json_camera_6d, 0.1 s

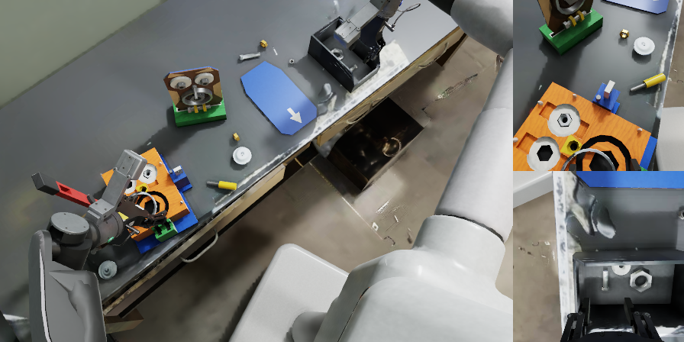R 266 -306 1032, -11 40 91, -62 -74 25, 43. L -244 80 903, 24 -13 96, 87 47 -16, 69. Camera 965, 0 -32 -95
{"right": {"position": [0.266, -0.306, 1.032], "rotation": [-0.775, 0.539, -0.330, -0.623, -0.741, 0.253], "gripper": 0.043}, "left": {"position": [-0.244, 0.080, 0.903], "rotation": [0.430, -0.873, -0.228, 0.869, 0.469, -0.156], "gripper": 0.069}}

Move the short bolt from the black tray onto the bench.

{"right": {"position": [0.267, -0.306, 1.032], "rotation": [-0.775, 0.538, -0.331, -0.622, -0.741, 0.252], "gripper": 0.041}, "left": {"position": [-0.245, 0.078, 0.900], "rotation": [0.431, -0.871, -0.234, 0.869, 0.471, -0.153], "gripper": 0.066}}
